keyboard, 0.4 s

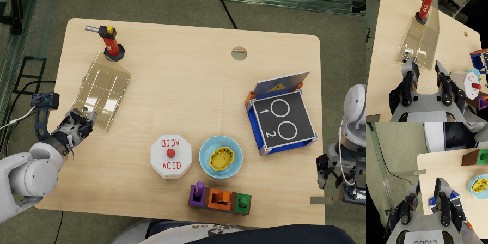R 347 877 115, -9 87 -48, -98 0 18, 36. L -251 918 297, 32 57 76, 90 -43 -5, 40. Camera 1030, 0 96 29, 100 0 0

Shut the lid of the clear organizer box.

L> a13 f20 w8 k4 q10 l12 x1
